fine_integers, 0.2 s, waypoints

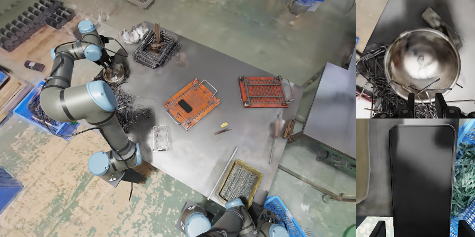R 141 -549 0, 0 0 -100, 5 -100 0, 88. L 503 637 166, 0 0 -100, 52 -85 0, 29. Camera 88 -125 1150, 32 18 -93, 50 -86 0
14074,-54883,-32,-31398,-766,-30,8753,50329,63716,16600,30197,8525,9,2903

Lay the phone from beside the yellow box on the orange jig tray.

14081,-54890,-42,-31401,-629,-30,4517,50340,63727,16616,30194,8525,8,2912
